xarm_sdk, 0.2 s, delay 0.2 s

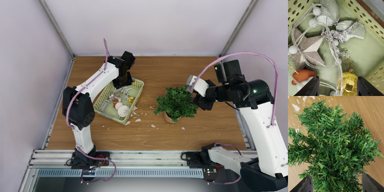R 208 -188 301, 39 43 -82, 88 -44 19, 47. L 384 143 134, 26 7 -96, 34 -94 2, 36. Camera -112 19 849, 51 0 -86, 0 -100 0
right.set_servo_cartesian([207.8, -188.0, 300.7, 167.0, -33.1, 70.4])
right.set_gripper_position(446)
left.set_servo_cartesian([384.5, 142.9, 134.4, 178.9, -15.8, 19.9])
left.set_gripper_position(346)

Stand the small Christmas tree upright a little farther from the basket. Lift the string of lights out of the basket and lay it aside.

right.set_servo_cartesian([197.9, -182.3, 306.0, 168.1, -30.9, 72.7])
right.set_gripper_position(438)
left.set_servo_cartesian([376.0, 138.6, 133.8, 181.0, -11.1, 21.4])
left.set_gripper_position(335)
